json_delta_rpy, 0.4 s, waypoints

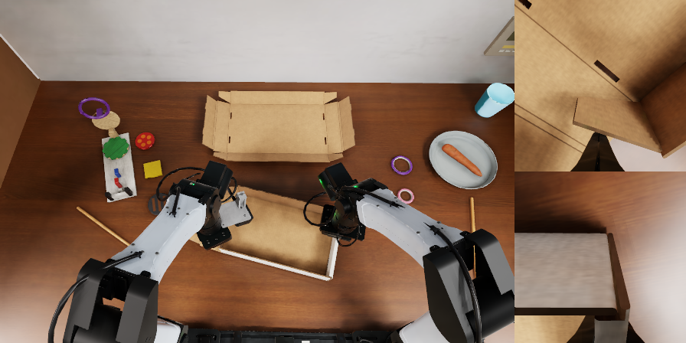R 265 -133 28, 0 -1 -100, -24 -97 1, 9. L 246 175 61, -1 0 -100, -88 -48 1, 0. Camera 42 55 868, 42 2 -91, 2 -100 -1

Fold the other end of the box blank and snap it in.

{"right": {"grip": 0.01}, "left": {"position": {"x": 54.8, "y": -6.6, "z": 19.2}, "rotation": {"roll": 0.2, "pitch": 0.2, "yaw": 14.3}}}
